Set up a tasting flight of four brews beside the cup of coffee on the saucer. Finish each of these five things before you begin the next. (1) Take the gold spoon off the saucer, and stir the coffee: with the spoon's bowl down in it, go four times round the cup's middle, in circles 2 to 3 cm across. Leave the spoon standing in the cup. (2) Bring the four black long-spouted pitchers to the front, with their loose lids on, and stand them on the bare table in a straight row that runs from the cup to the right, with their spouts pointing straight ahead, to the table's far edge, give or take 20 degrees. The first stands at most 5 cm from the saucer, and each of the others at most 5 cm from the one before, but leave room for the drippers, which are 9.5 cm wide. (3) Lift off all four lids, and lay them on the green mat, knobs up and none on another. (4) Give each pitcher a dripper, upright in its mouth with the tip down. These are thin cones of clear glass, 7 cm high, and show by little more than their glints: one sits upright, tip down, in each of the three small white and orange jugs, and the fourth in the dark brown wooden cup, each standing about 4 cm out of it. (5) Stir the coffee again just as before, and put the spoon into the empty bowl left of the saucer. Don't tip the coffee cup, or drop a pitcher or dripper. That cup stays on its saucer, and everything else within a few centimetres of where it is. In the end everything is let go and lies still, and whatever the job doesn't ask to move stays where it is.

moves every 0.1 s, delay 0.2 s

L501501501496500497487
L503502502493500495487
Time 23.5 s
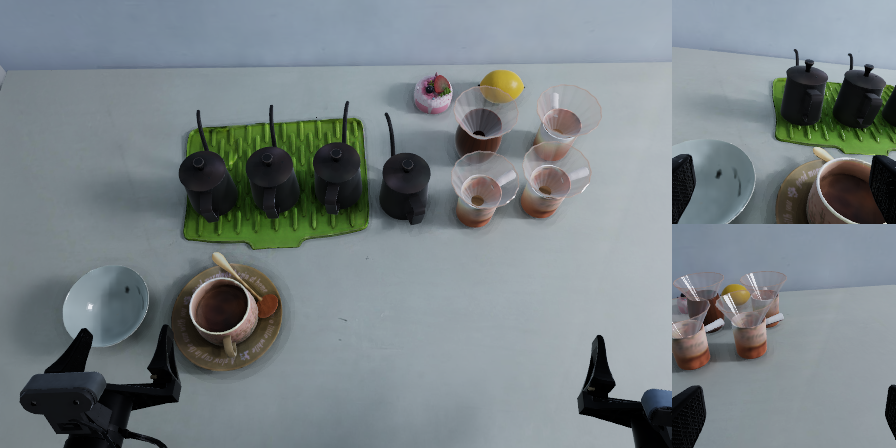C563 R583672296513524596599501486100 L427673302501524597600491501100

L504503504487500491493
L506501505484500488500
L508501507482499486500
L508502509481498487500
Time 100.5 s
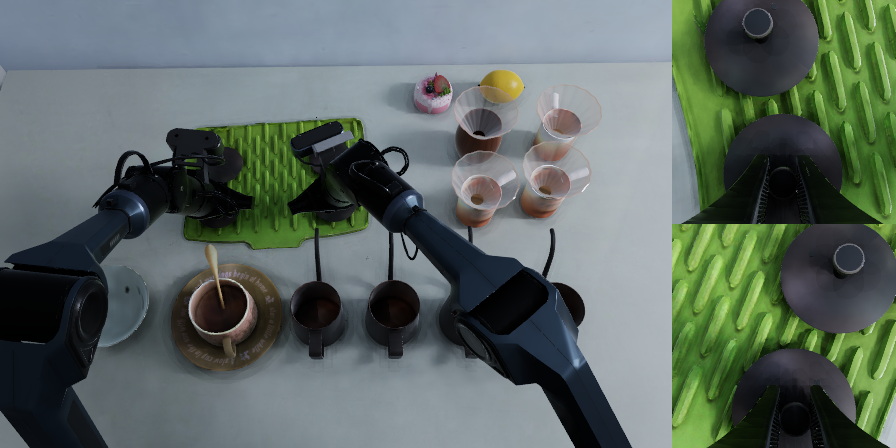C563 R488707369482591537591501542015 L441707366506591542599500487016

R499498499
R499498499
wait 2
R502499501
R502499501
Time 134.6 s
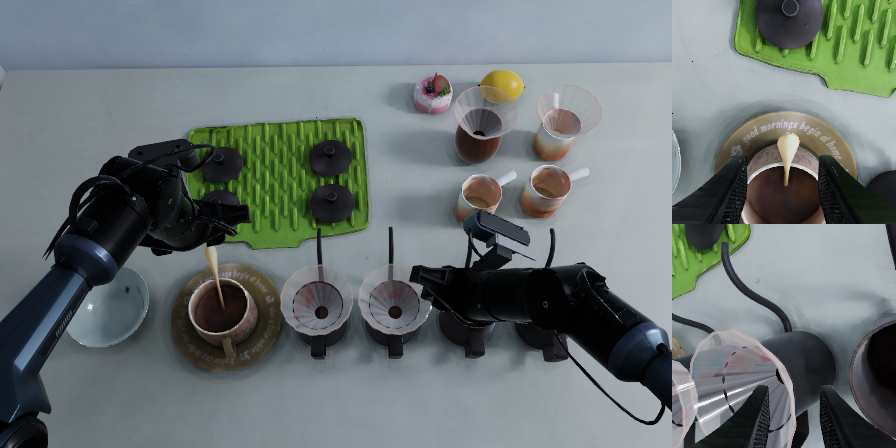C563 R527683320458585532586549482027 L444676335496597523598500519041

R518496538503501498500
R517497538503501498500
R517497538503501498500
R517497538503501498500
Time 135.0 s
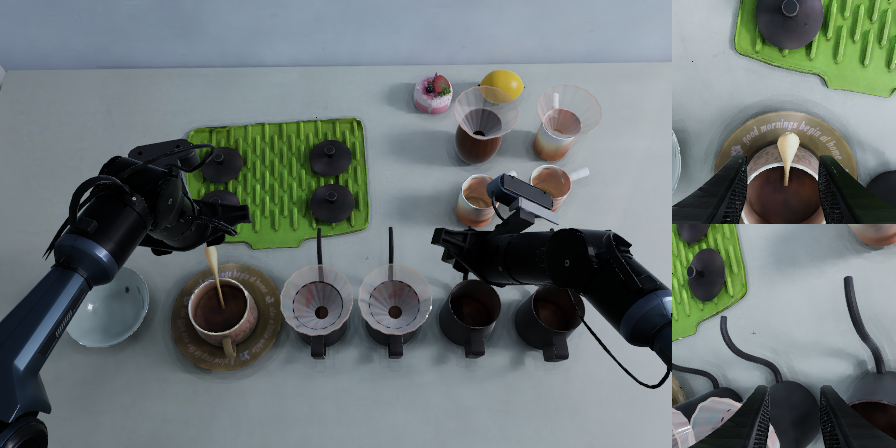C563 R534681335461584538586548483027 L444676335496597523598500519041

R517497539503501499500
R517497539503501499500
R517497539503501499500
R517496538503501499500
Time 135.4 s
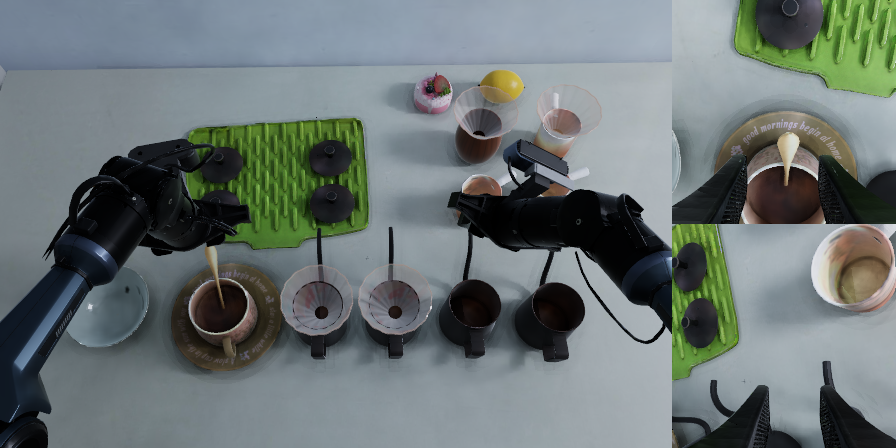C563 R541681348464583543586547482027 L444676335496597523598500519041

R517496538503501499500
R517496538503501499500
R517497538503501499500
R517497538503501499500
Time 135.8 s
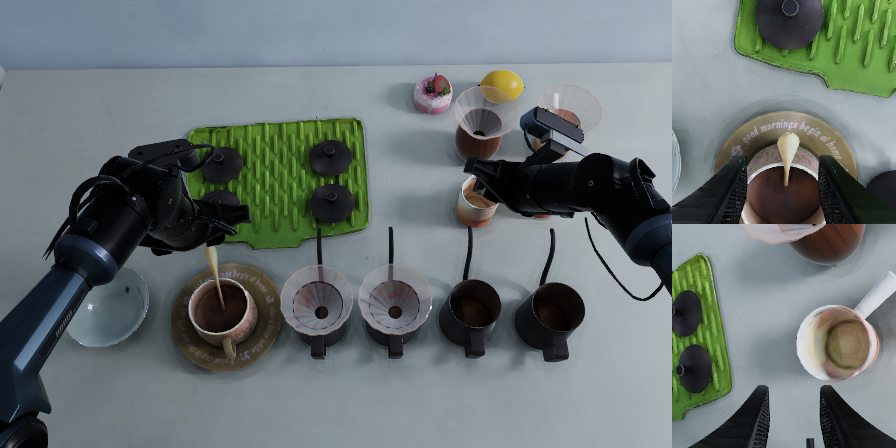C563 R547680359466581547586547482027 L444676335496597523598500519041

R517496538503501499500
R517496538503501498500
R517496536503501498500
R513498525
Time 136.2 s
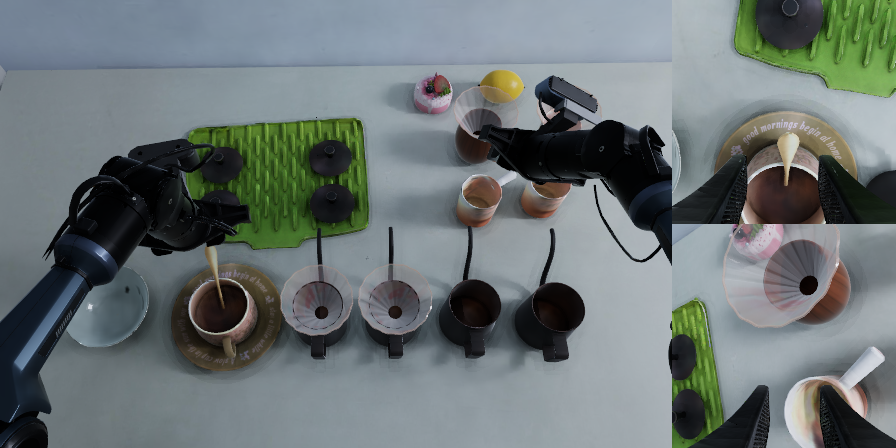C563 R553679373468579552586547481027 L444676335496597523598500519041

R511498520501500498500
R510499518
R509498517501500498500
R509499515
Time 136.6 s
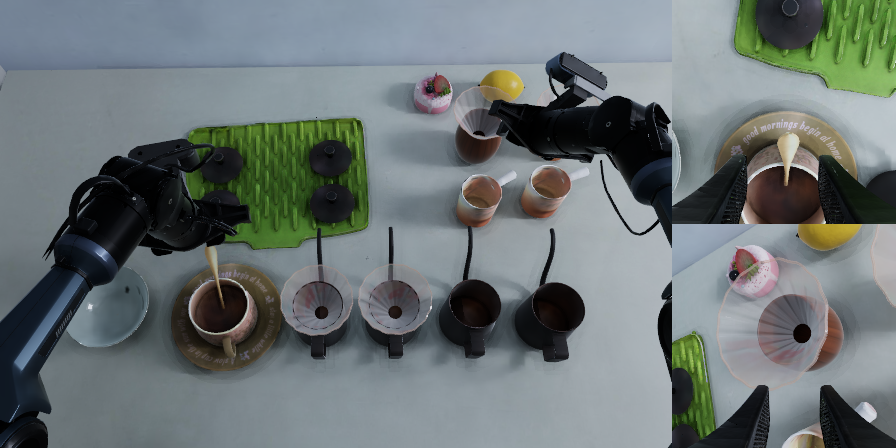C563 R556679380470578554586547481027 L444676335496597523598500519041

R508499512
R507499509500500499500
R506498508
R506498508
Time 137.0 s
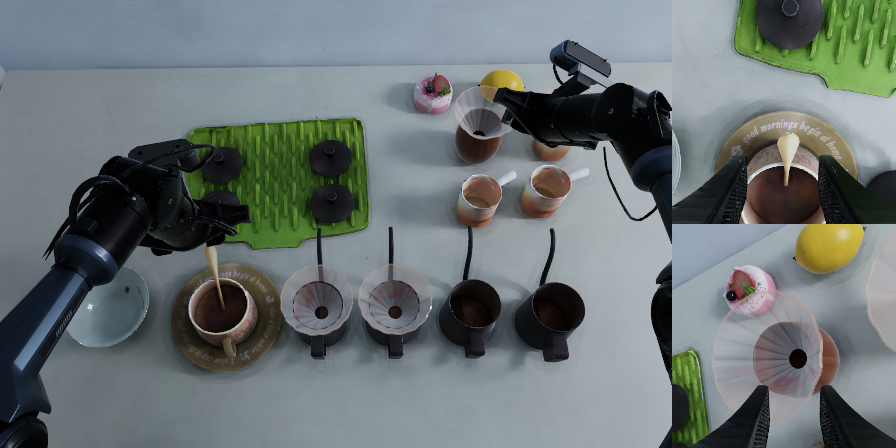C563 R559679384471578555586546481027 L444676335496597523598500519041

R506498508500500499500
R506499507
R505499504
R503500502
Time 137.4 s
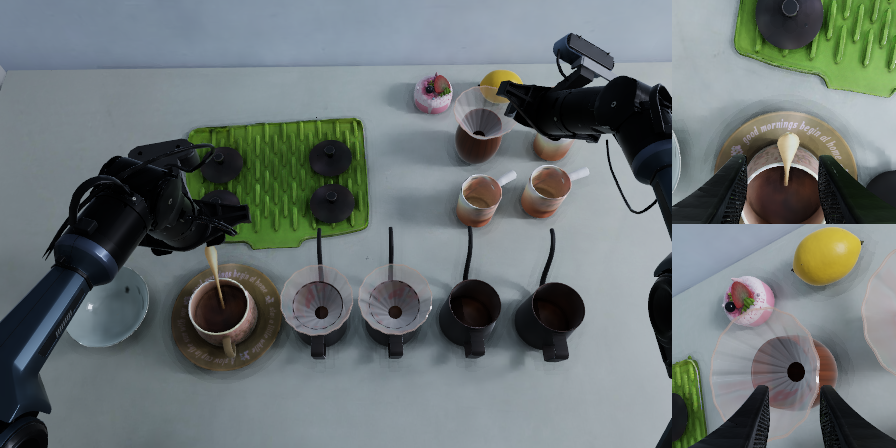C563 R560678387471577556587546481027 L444676335496597523598500519041

R502500500
R502499500
R502499500
R502499500
R502499500
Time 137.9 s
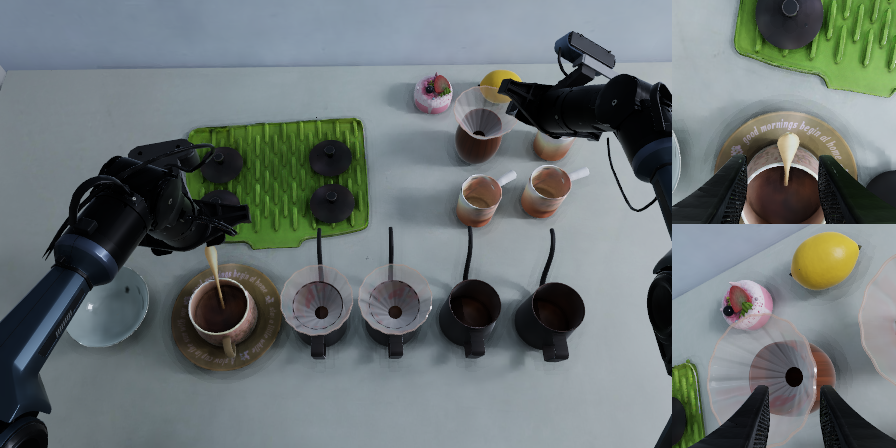C563 R560678388471578556587546481027 L444676335496597523598500519041

hold
hold
hold
hold
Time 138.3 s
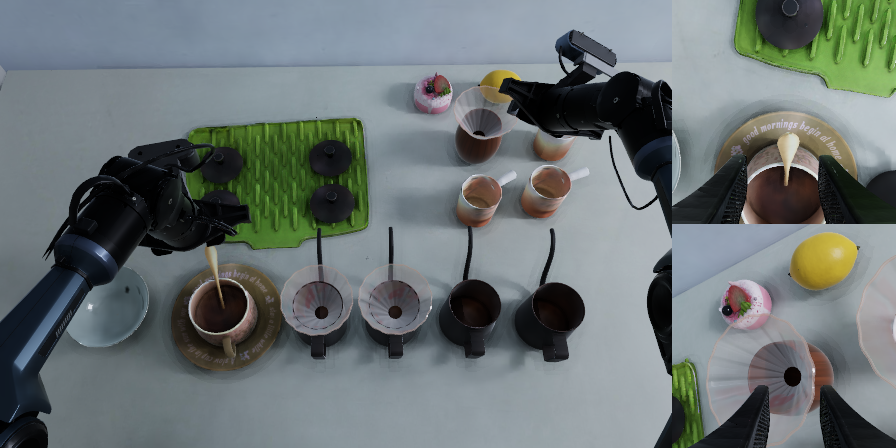C563 R561678388471578556587546481027 L444676335496597523598500519041

hold
R501507503
R503513506
R501518508
R499517510
R497512510503501500500
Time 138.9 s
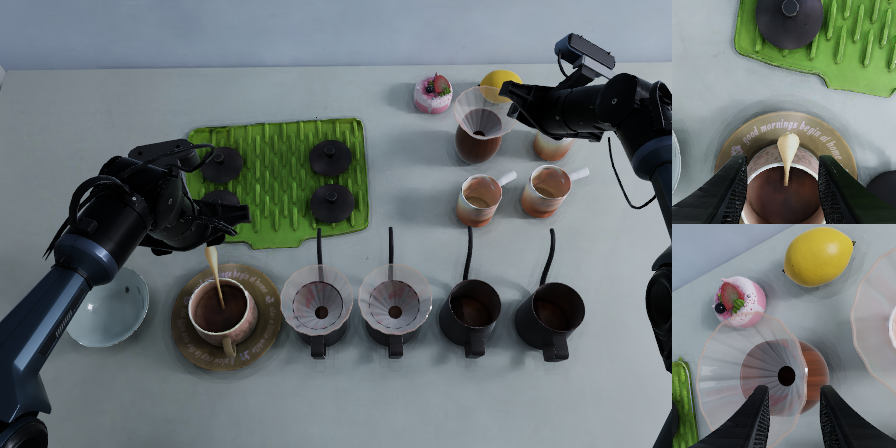C563 R561683388472580553587544480027 L444676335496597523598500519041

R497508509504501501500
R496506508504500501500
R496505505
R495507504
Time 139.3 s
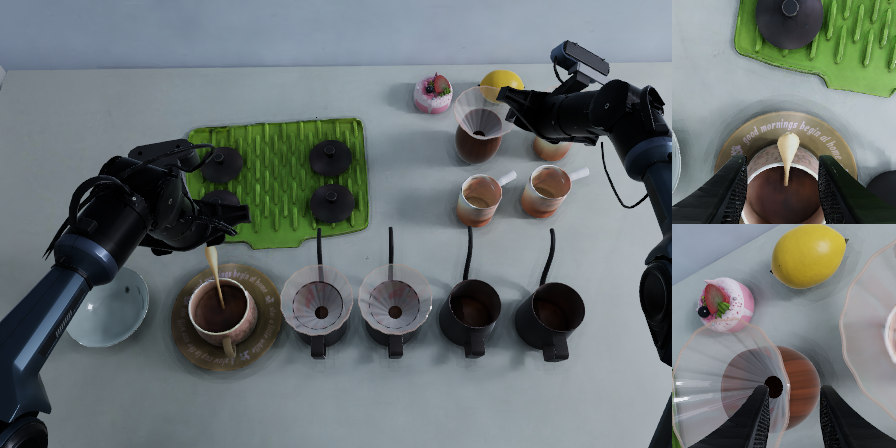C563 R562686391472578556587545480027 L444676335496597523598500519041

R495508503
R494508504
R494507504
R494504503
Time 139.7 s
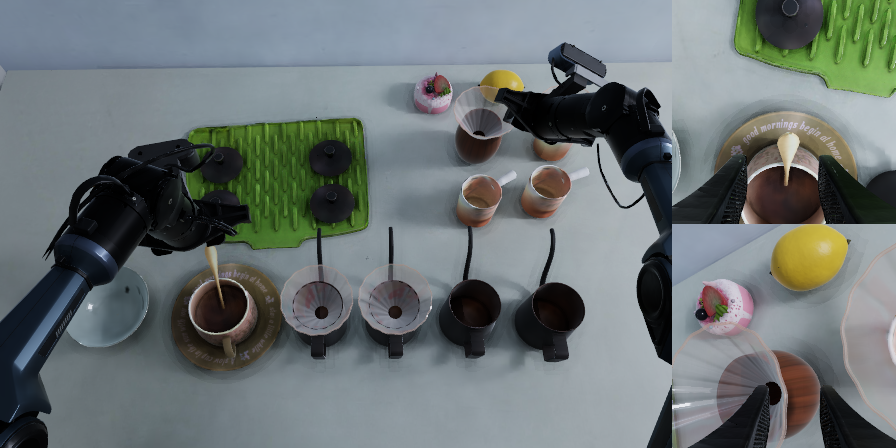C563 R562688391472578555587545480027 L444676335496597523598500519041

R494502502
R495501502
R496500502
R496500502
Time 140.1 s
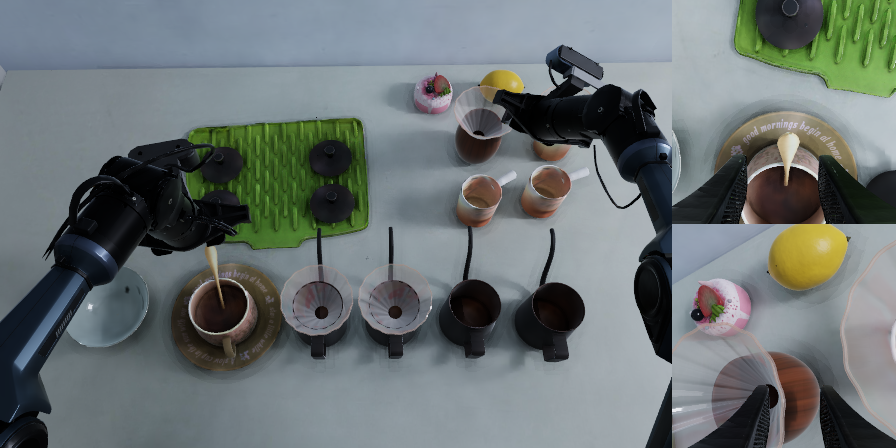C563 R561689392472579555587545480027 L444676335496597523598500519041

R496500502
R496500501
R497501500
R498501499
hold
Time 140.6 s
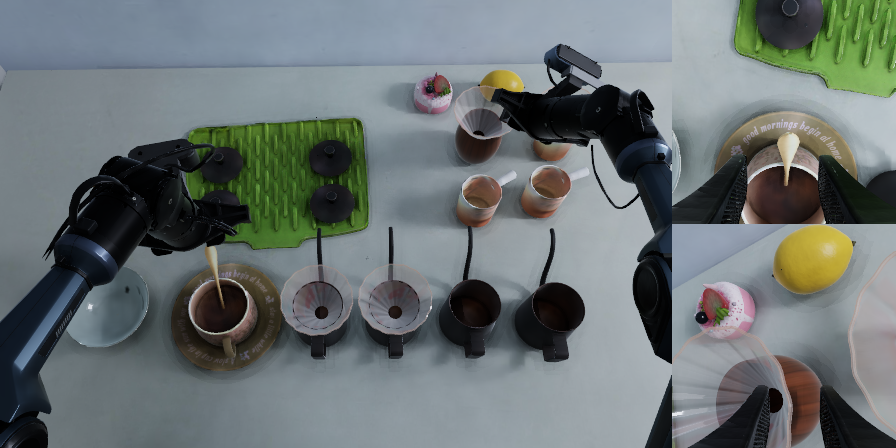C563 R560689392472577557587546481027 L444676335496597523598500519041

hold
hold
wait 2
R500500500500500500472
R500500500500500500472
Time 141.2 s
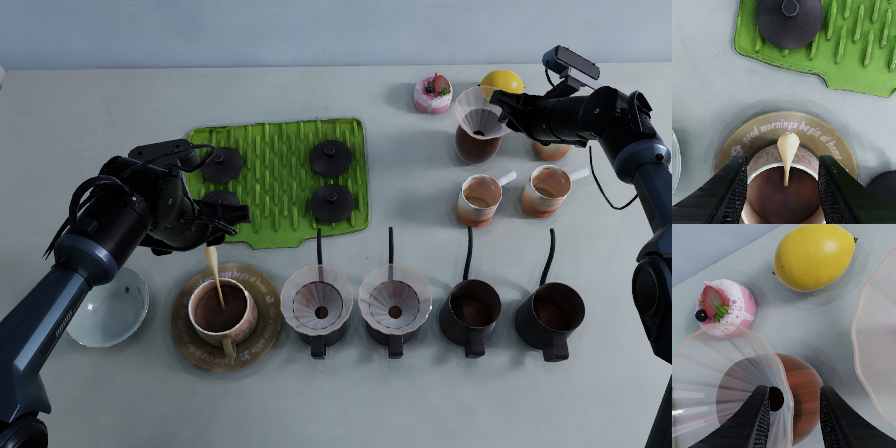C563 R560690392472578556587546481027 L444676335496597523598500519041

R500500500500500500486
R501500500500500500494
R502500500500500499494
R502500499499500499494
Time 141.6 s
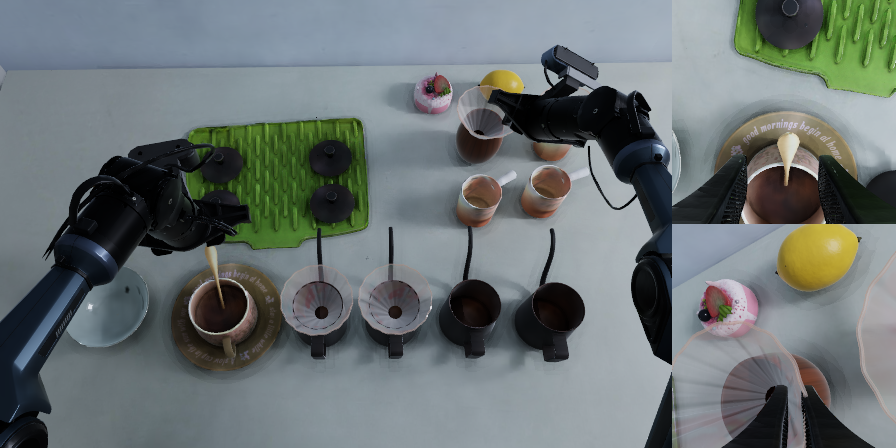C563 R559689392471577556587546481007 L444676335496597523598500519041

R502492499
R501483499
R501471499
R500459499
R499452494
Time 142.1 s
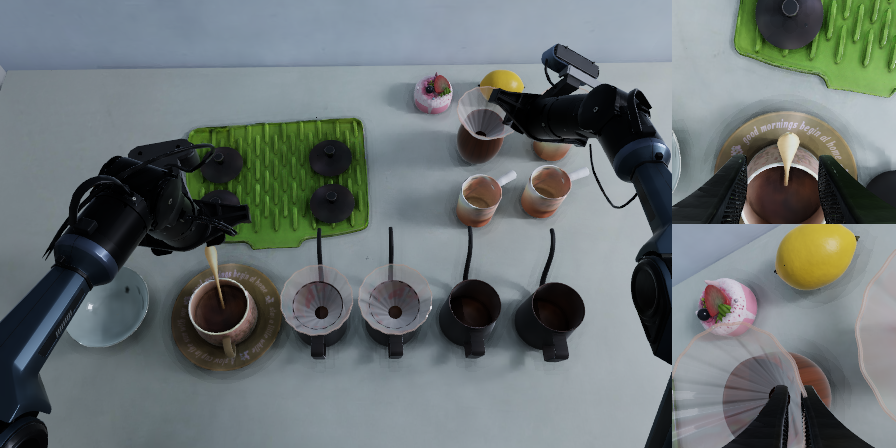C563 R560687392472579554587545480006 L444676335496597523598500519041

R498449487
R498460476
R496471467
R494483460
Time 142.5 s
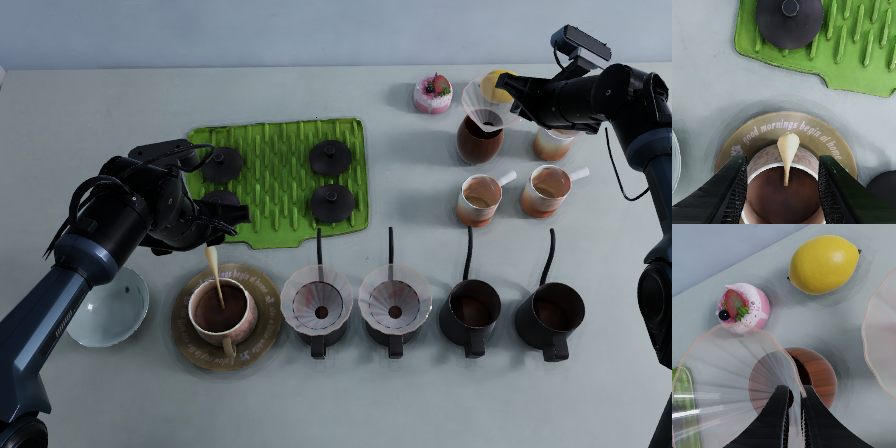C563 R560675387472579555587544480006 L444676335496597523598500519041

R493490460502499501495
R493490462503499501495
R493489463504499501495
R493489463504499501495
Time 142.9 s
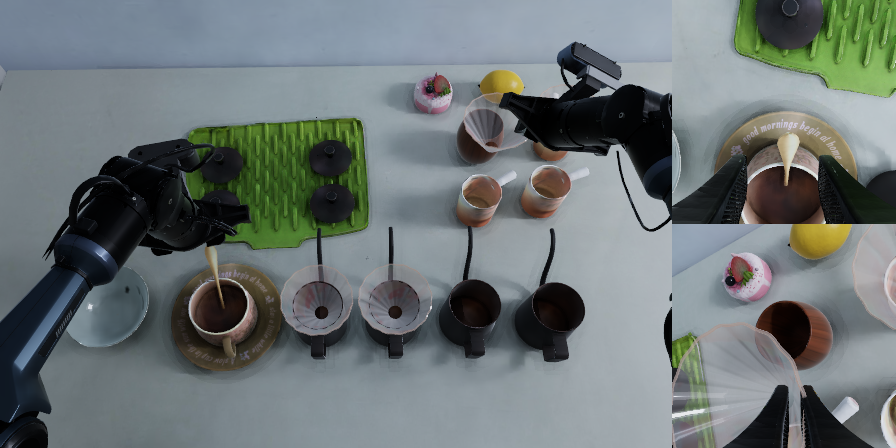C563 R559674374472580553588544480006 L444676335496597523598500519041

R493490463504499502495
R493491463503499502495
R493492463503500501495
R493492463503500501495
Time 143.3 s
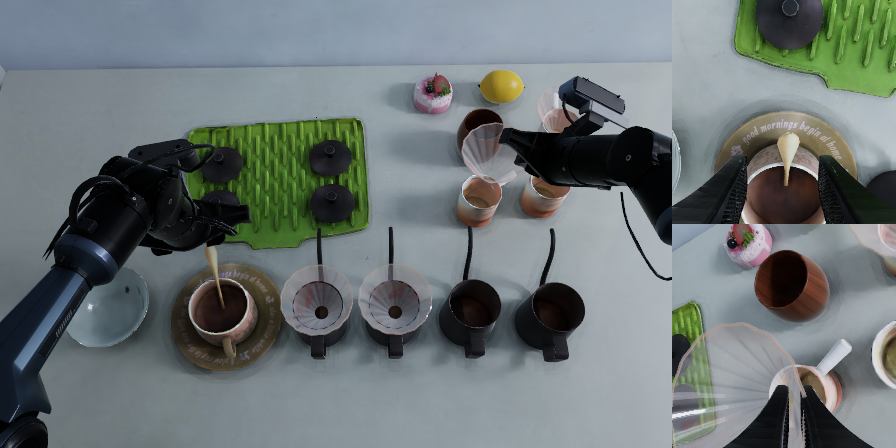C563 R557674360471580553588544481006 L444676335496597523598500519041

R493493462503500501495
R494494462503500501495
R494494462
R495495462
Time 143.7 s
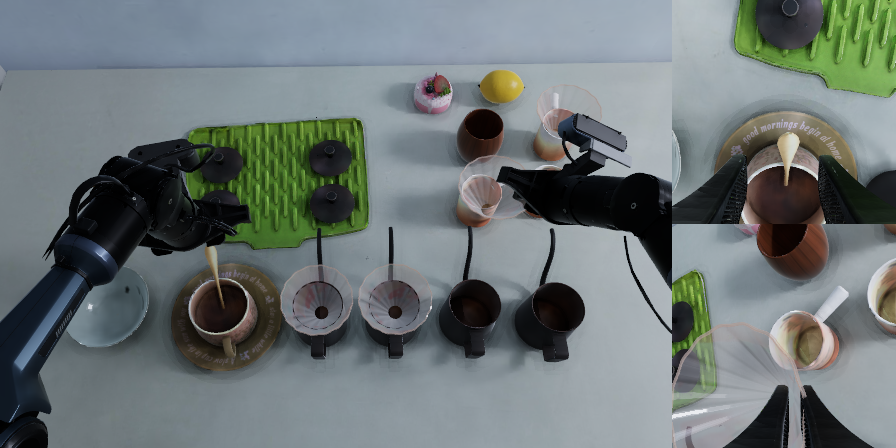C563 R554673347471580553588544483006 L444676335496597523598500519041

R495496462
R495497463502500501495
R496497466
R497496477
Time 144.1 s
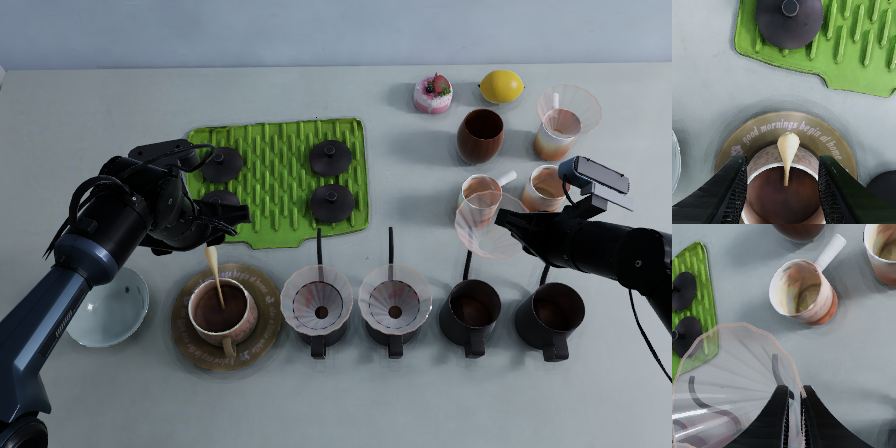C563 R552674333470579553588545483006 L444676335496597523598500519041

R497496481
R498496483
R498497483
R498497486
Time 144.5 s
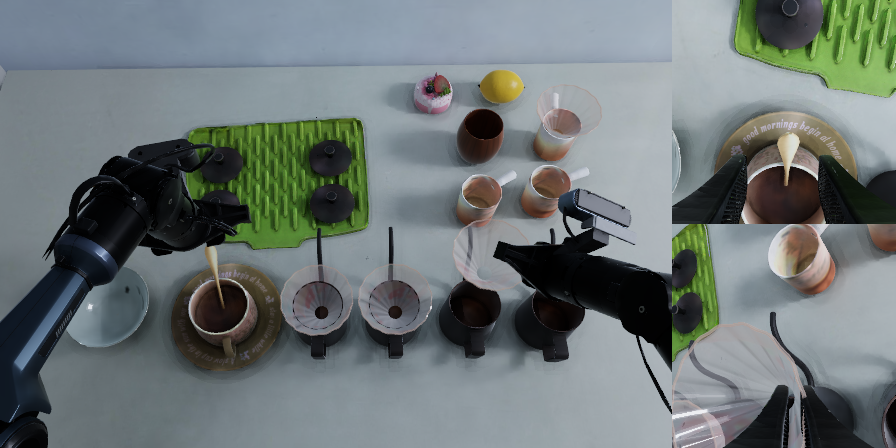C563 R551674324470579553588544484006 L444676335496597523598500519041

R498496490
R498496493
R498495494
R498496494
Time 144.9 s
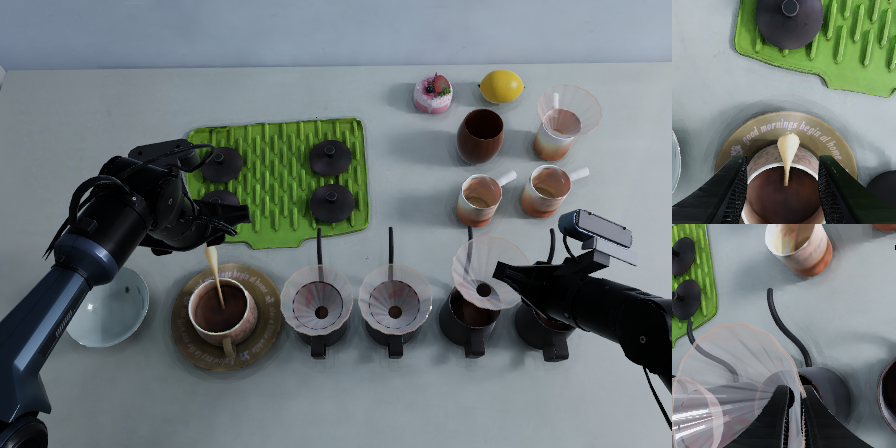C563 R550675319470579553588545484006 L444676335496597523598500519041

R499496494
R499496495
R499495498
R499495500
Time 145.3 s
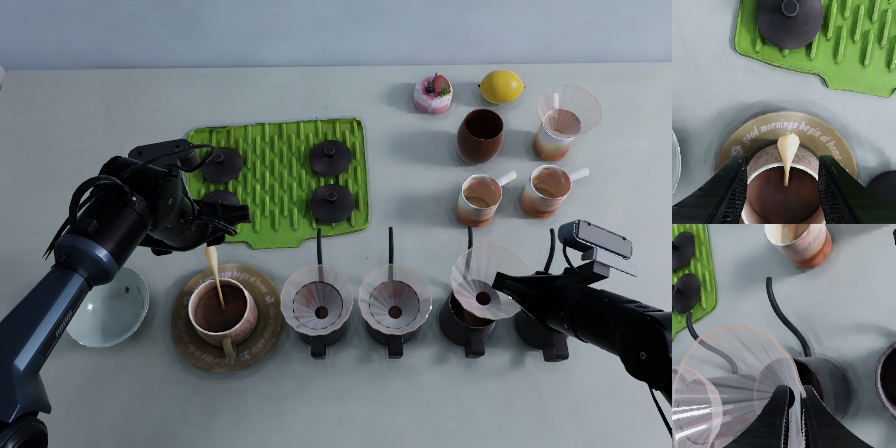C563 R550675316470579553588544483006 L444676335496597523598500519041

R499495501
R499495502
R499495502
R499495502
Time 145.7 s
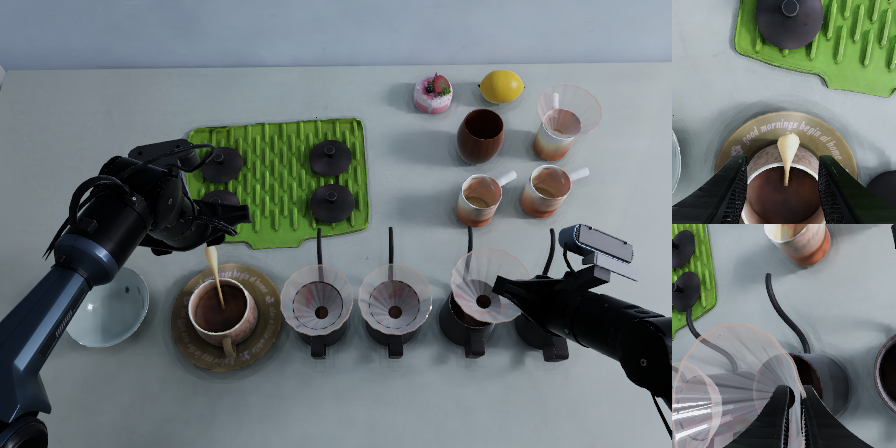C563 R550675316470579553588544483006 L444676335496597523598500519041

R499495502
R499496502
R500497502
R500498502
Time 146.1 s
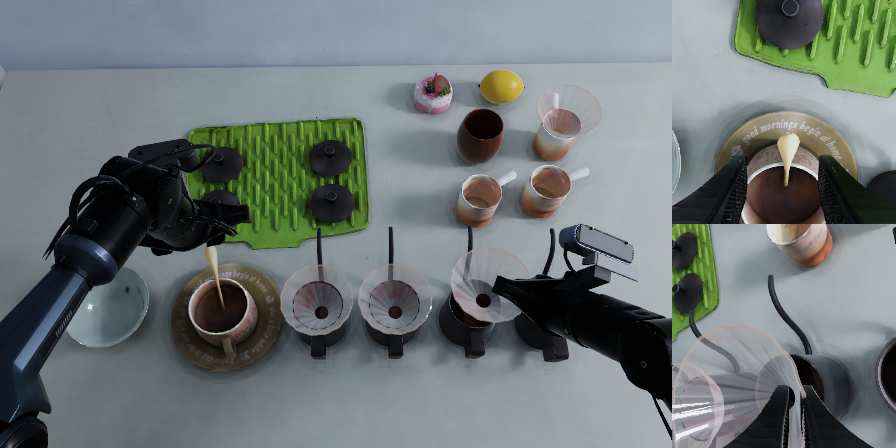C563 R549674316470578554588545484006 L444676335496597523598500519041

R500498501
R500498501
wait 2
R500505501
R499511501
R499520501
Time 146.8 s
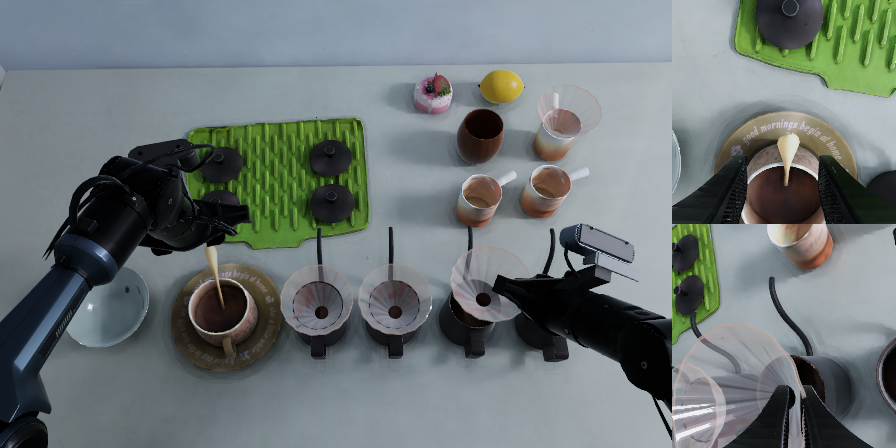C563 R549674316470578555588545484006 L444676335496597523598500519041

R499528499
R500528499497499500495
R500525498497499500495
R499522498
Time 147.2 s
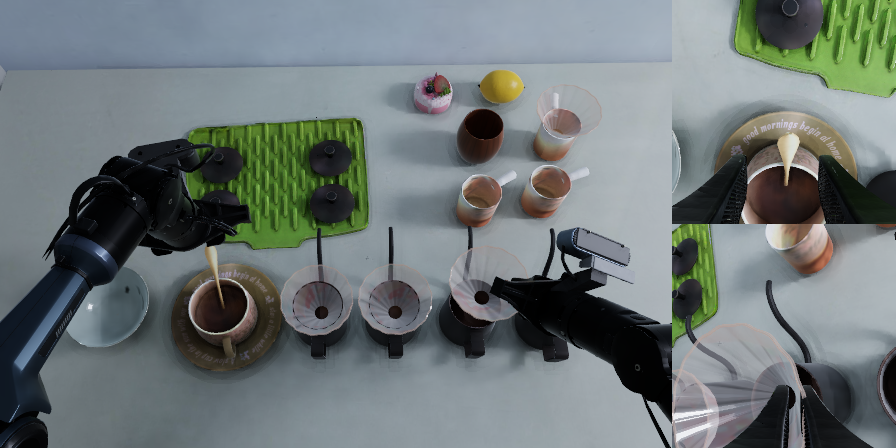C563 R549679317470577556588545485006 L444676335496597523598500519041

R501520498
R501519498
R501517497
R501517497
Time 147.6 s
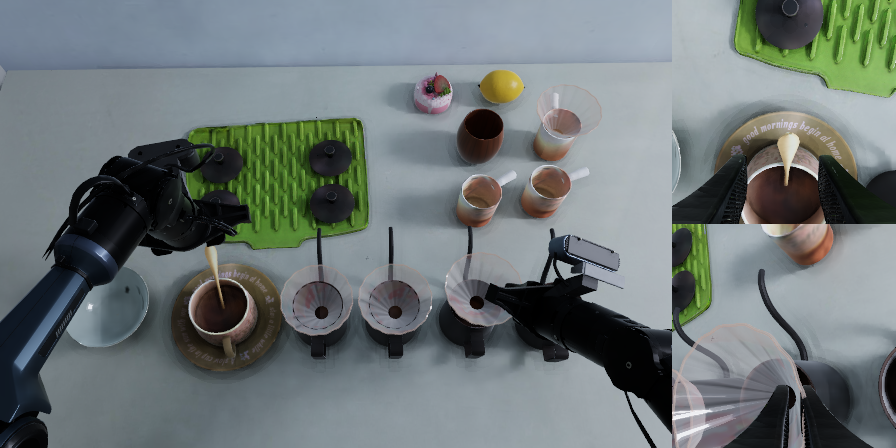C563 R549683318469576556588546487006 L444676335496597523598500519041

R501518497497501500495
R501517497497500500495
R501514496497500500495
R502511496497500499495
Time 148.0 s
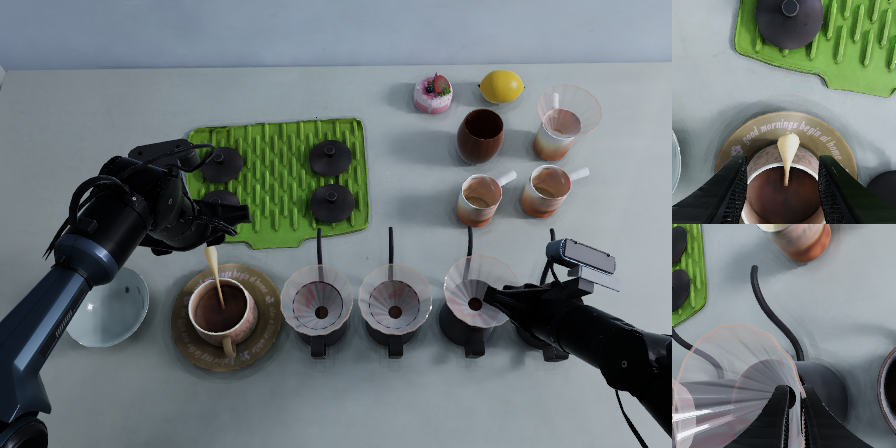C563 R548686318468576556588546487006 L444676335496597523598500519041

R502509496497501499495
R502509496497501499495
R502509496497501500495
R502509496497500500495
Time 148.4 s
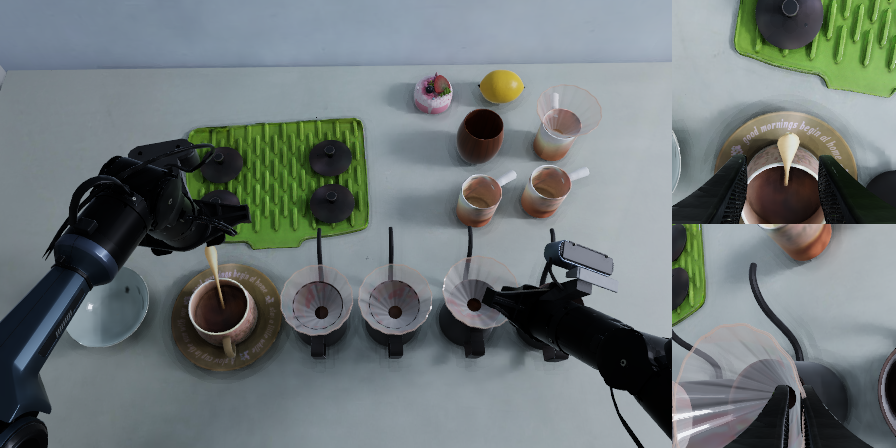C563 R549686318469576557588546486006 L444676335496597523598500519041

R501508496497500499495
R501505498
R500502498
hold
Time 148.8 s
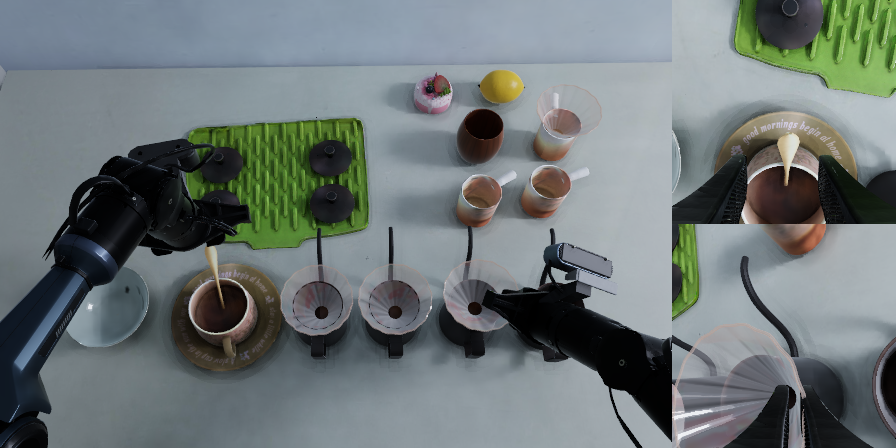C563 R549688317469577555588546485006 L444676335496597523598500519041

hold
hold
hold
R499500499500499500523
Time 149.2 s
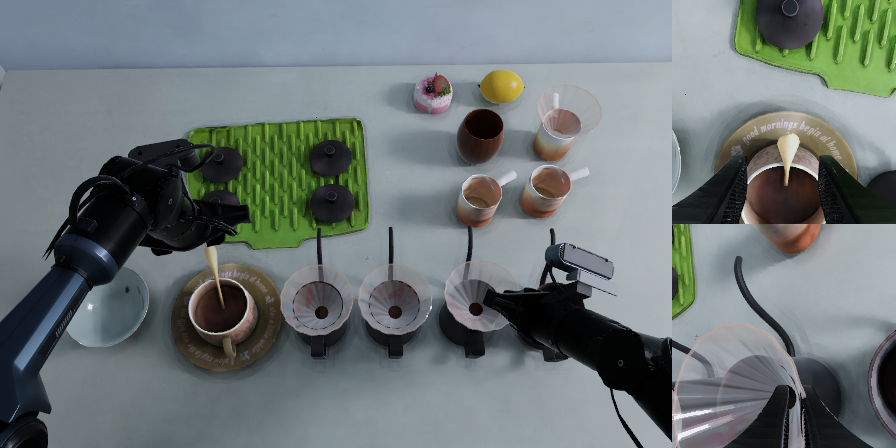C563 R549688317470578555587546484006 L444676335496597523598500519041

R500500499500499500523
R500500499500499500516
hold
hold
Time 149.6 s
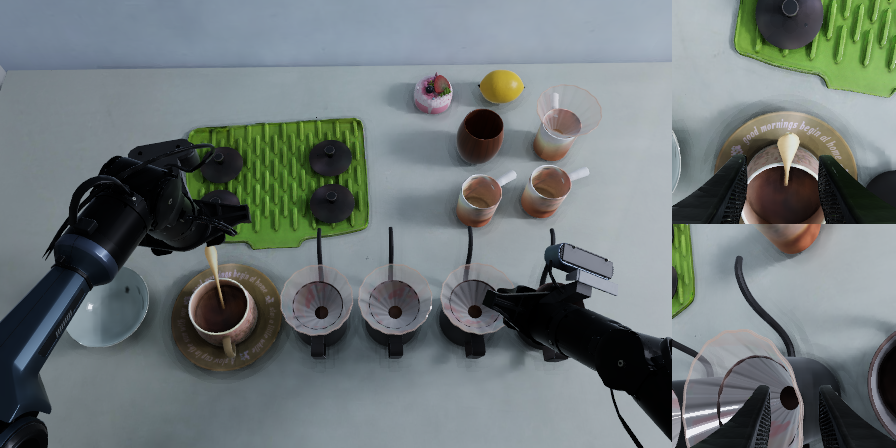C563 R549688317469578555588545485027 L444676335496597523598500519041

hold
hold
R503493498
R507485497
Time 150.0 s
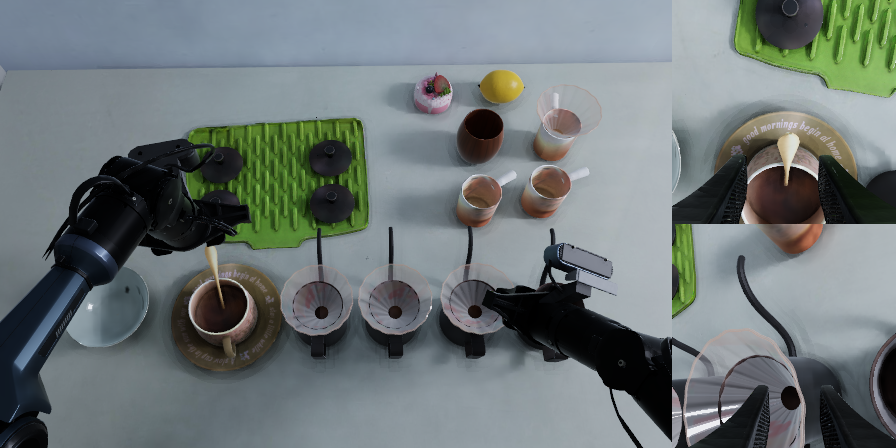C563 R549688317469578555588545485027 L444676335496597523598500519041

R515479505
R520475516501502500500
R521481527
R520488534
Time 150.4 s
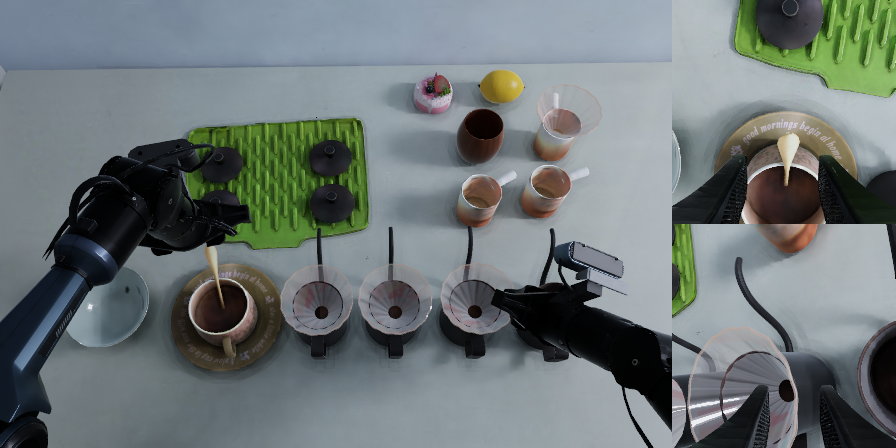C563 R553684317469578554588545484027 L444676335496597523598500519041

R519495538501501500500
R518497539500502500500
R518497539
R519497539500502500500
